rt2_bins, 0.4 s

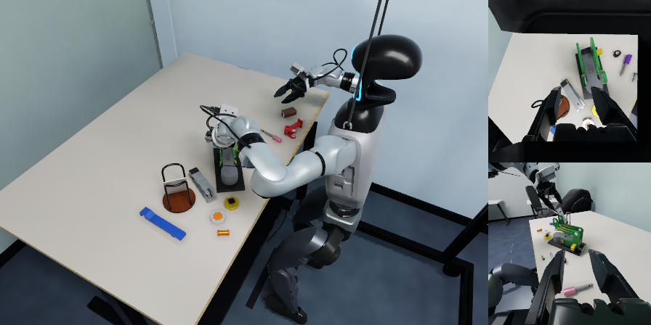R 275 -147 184, 39 90 -18, 92 -40 1, 36. L 328 148 192, 50 -40 -77, -84 -43 -32, 49. Camera -94 711 843, 35 -59 -73, -86 -52 1

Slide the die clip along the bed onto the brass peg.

0 128 128 128 128 128 128 142 127 150 111 90 128 170 100
